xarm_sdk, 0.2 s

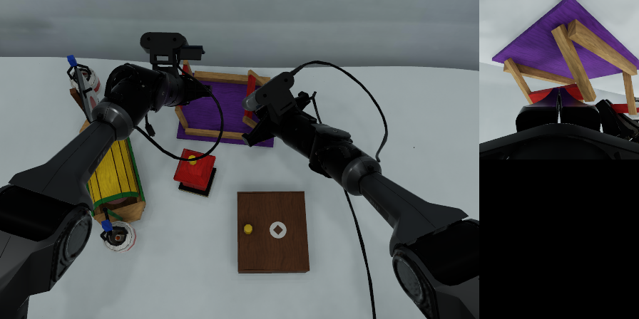R 551 7 71, 61 54 -58, -67 74 -1, 0. L 580 153 72, 50 -11 -86, 4 99 -10, 8. Camera 163 18 791, 36 2 -93, 6 -100 0
right.set_servo_cartesian([551.3, 7.2, 70.7, -179.0, 54.8, -137.2])
right.set_gripper_position(0)
left.set_servo_cartesian([580.2, 153.1, 71.6, -173.2, 29.8, -179.2])
left.set_gripper_position(67)

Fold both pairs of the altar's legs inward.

right.set_servo_cartesian([550.1, 32.8, 57.9, -179.6, 55.0, -136.7])
left.set_servo_cartesian([580.1, 153.0, 71.7, -173.2, 29.8, -179.3])
left.set_gripper_position(0)
